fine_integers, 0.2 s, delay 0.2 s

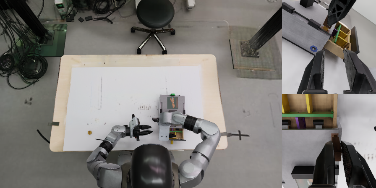R 228 -84 95, 2 0 -100, 6 100 0, 10. L 205 -20 81, 10 -98 -19, -87 -18 46, 24. Camera 65 38 1115, 31 -1 -95, -1 -100 1
22807,-8406,9469,931,31248,-70,962,20536,-2014,8105,16260,-8623,8505,2394

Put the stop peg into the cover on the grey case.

22825,-8302,8439,936,31156,76,0,20545,-2022,8119,16262,-8615,8510,2407
